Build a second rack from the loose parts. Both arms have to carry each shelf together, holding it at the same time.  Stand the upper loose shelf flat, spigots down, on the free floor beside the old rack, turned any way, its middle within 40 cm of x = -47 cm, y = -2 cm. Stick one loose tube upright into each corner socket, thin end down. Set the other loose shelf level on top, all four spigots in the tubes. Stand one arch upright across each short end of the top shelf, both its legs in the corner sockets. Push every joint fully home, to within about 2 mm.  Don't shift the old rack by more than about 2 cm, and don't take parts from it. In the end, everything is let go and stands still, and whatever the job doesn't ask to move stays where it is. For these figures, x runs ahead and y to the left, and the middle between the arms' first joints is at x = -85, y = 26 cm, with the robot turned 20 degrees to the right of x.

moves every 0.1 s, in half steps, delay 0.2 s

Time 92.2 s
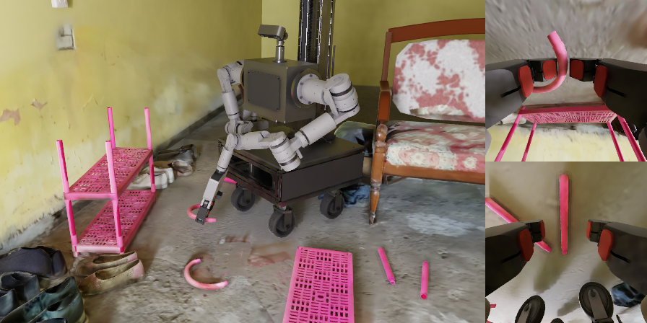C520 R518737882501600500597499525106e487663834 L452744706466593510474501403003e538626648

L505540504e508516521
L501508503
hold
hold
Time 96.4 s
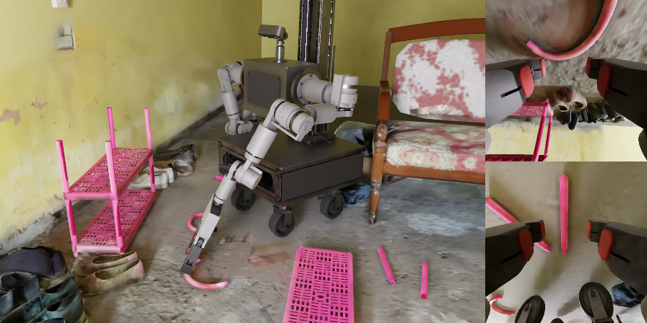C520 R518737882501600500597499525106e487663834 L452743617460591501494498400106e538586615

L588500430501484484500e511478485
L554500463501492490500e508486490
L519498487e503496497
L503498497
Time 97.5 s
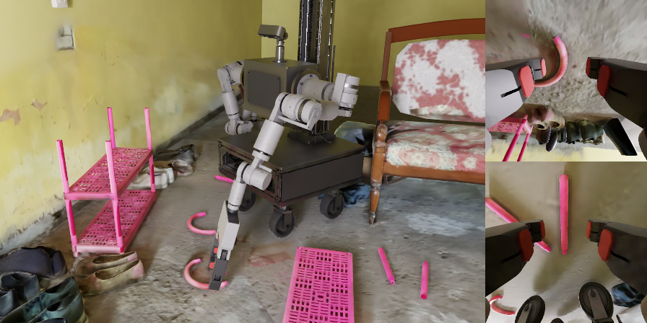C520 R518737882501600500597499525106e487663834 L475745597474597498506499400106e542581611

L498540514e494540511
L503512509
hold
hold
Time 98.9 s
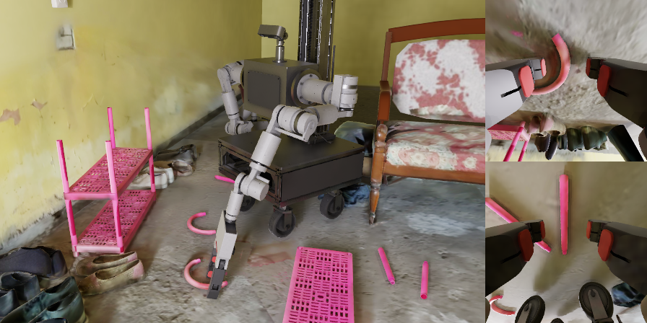C520 R518737882501600500597499525106e487663834 L473755599474597498506499400106e540591613

L499504502
L500500500
L500500500
L491504501
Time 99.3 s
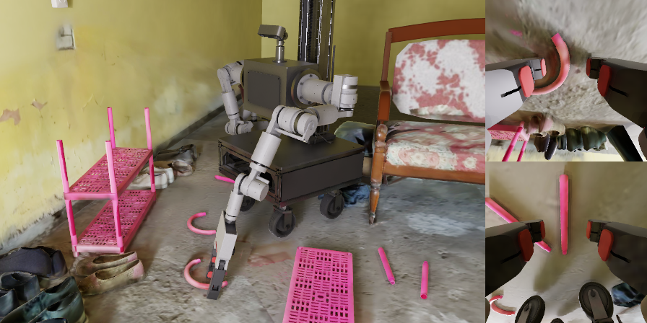C520 R518737882501600500597499525106e487663834 L473755599474597498506499400106e540591613

hold
L489504501
L487504500497502501481e496508505
L496502501497504501481
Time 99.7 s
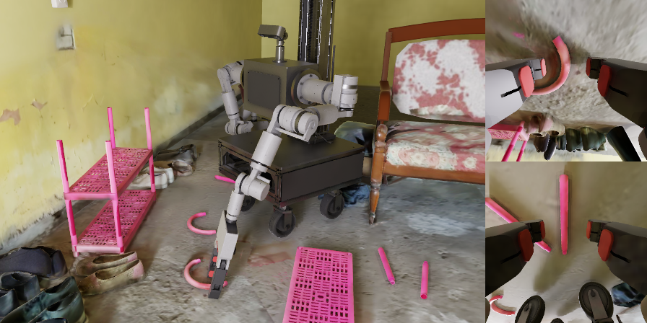C520 R518737882501600500597499525106e487663834 L474755599475597498507500400106e540591613

L501502503499502502483
L500504500500500500482
L500506500500500500471
L503508503500500500486
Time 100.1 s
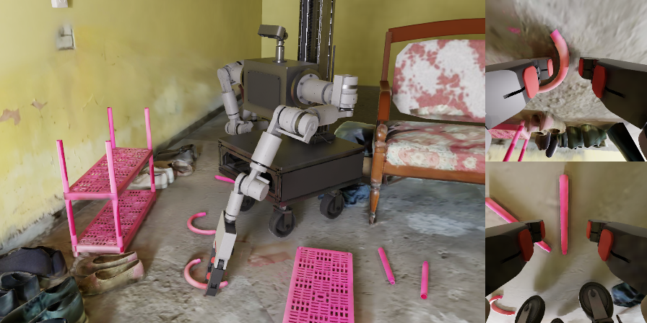C520 R518737882501600500597499525106e487663834 L472755598473596497505498400066e540591613

L501506498
L499506502500500500478
L502506501500500500473
L502506501500502500495
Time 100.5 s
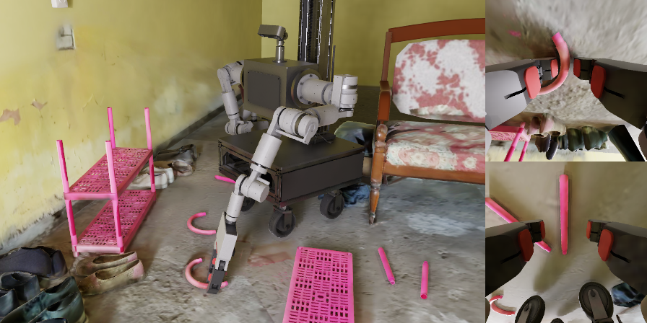C520 R518737882501600500597499525106e487663834 L473757599473596497505498400034e540593613

L500506500500500500496
L499506502
L500482500
L501462503
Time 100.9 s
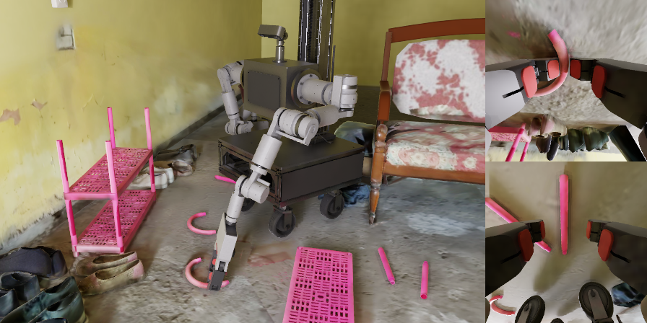C520 R518737882501600500597499525106e487663834 L473758599473596497504498400005e541593613

L497422497
L497396497
L494430494
L495478496
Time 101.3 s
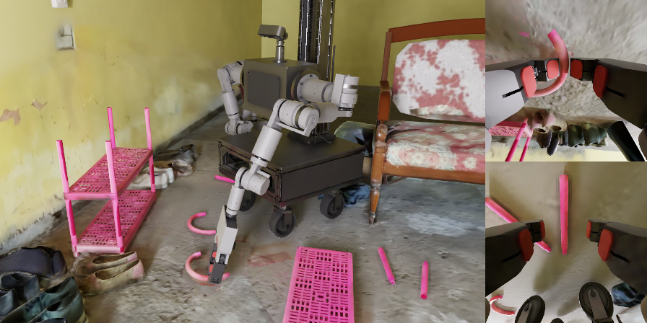C520 R518737882501600500597499525106e487663834 L473747600474596498505499400003e540584612

hold
hold
hold
hold
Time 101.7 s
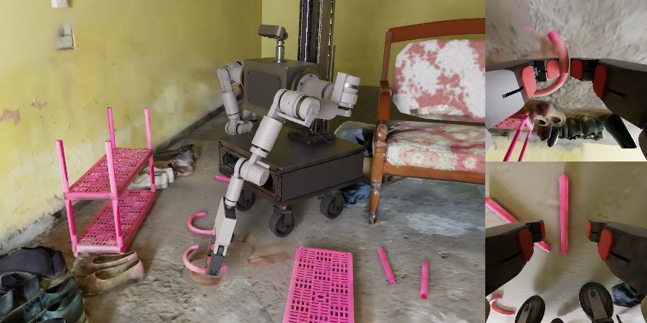C520 R518737882501600500597499525106e487663834 L472741598473596497505498400003e540577613

L502508572501528496498e489500513
L514520729502588492498e472500539
L541518844504632495498e462500559
L535506722503586499498e477498539
L526498626501552503498e486498523
L514498559499528502498e494498511
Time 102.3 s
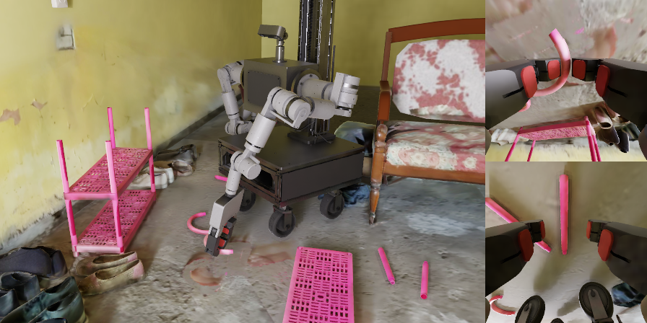C520 R518737882501600500597499525106e487663834 L478744645480597514447502415003e536577619

L504498527502510501498
hold
hold
hold
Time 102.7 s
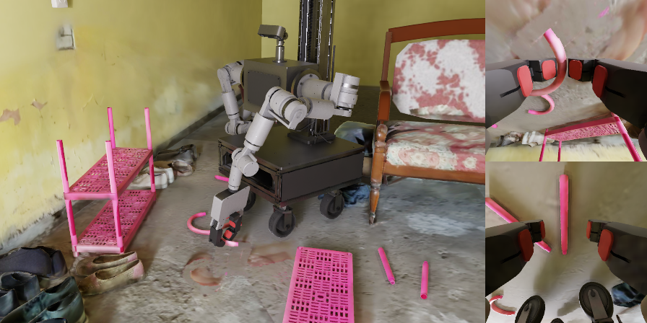C520 R518737882501600500597499525106e487663834 L480744656482597518434501425003e534578622

L498522499e497520501
L498566499e497562503
L503578503e499574504
L509544505e499540502
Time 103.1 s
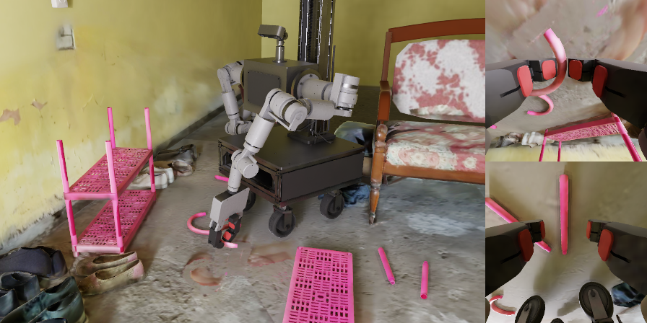C520 R518737882501600500597499525106e487663834 L479747655481597517433500426003e534580621

L504510501
hold
hold
hold
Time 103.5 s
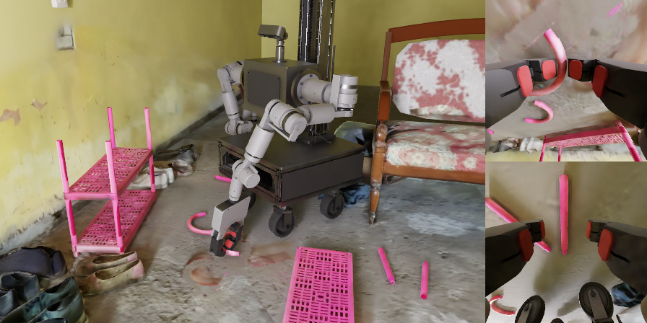C520 R518737882501600500597499525106e487663834 L481755656482597518433502426003e534589622

L500500500500500500540
L500498500500500500540
L500498500500500500540
L500498500499500502540
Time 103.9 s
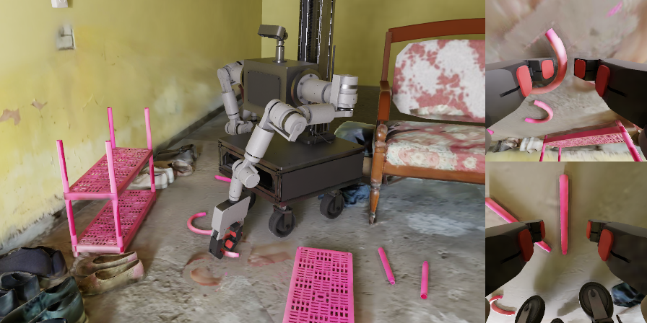C520 R518737882501600500597499525106e487663834 L481755656482597518433501426035e534589622

L500498500499500502540
L498498499500500500527
L500500500501500498512
L502498501
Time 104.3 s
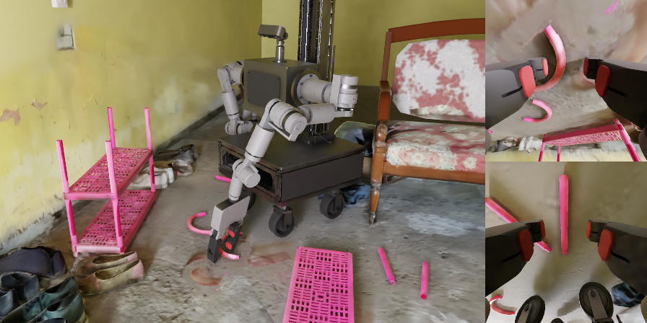C520 R518737882501600500597499525106e487663834 L480755656481597517434500425101e534588622

L500466500
L500436500
L496418499
L497416497
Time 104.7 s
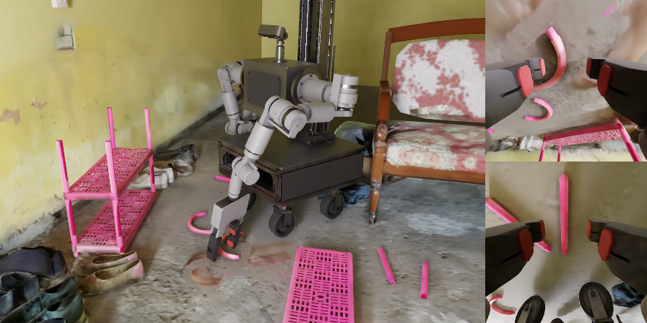C520 R518737882501600500597499525106e487663834 L480750655482597517433501425106e534584622

L497450497
L499486497
hold
hold
